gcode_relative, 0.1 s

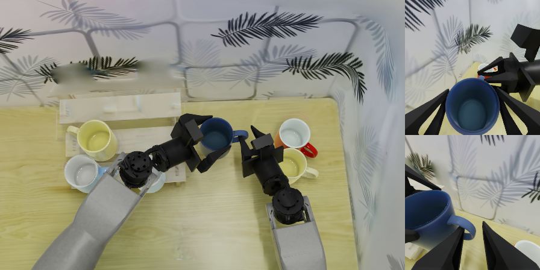R 554 -153 174, 89 33 -31, 35 -94 0, 32. L 547 -80 212, 41 -86 -30, -90 -44 2, 81. Camera 252 -27 1292, 26 -2 -96, -5 -100 0

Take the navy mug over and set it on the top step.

T1 G91 G1 X-1.3 Y-0.1 Z0.7 A0.0 B0.0 C0.0 S32.7
T2 G91 G1 X-0.8 Y1.1 Z-2.8 A0.7 B0.5 C0.0 S65.3
